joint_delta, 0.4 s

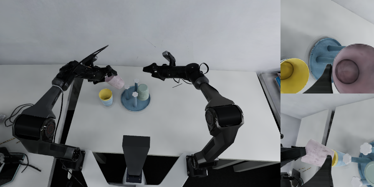R joints 12 99 -73 72 51 -34, 396 -53 245, 34 81 -47, 26 -56 -79, 76. L joints -6 85 -68 -37 49 -2, 364 152 236, 45 -52 -73, 5 -80 60, 75. Camera -142 -15 900, 53 1 -85, 5 -100 2

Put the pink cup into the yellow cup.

R493510509448532317499 L457457539663455536495
